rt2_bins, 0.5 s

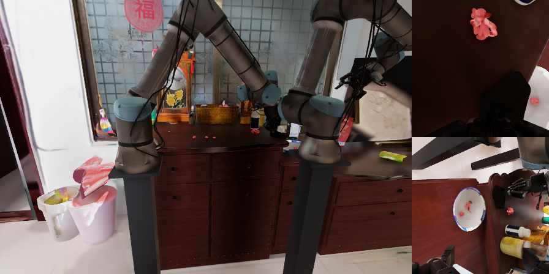R 322 -667 324, 15 73 -67, 15 65 74, 88. L 280 -293 135, 15 -27 -95, 47 -83 31, 9. Camera -715 199 445, 95 -13 -30, -13 -99 1

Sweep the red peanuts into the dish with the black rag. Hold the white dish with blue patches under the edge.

0 128 128 128 128 128 128 0 116 149 128 130 130 141 255
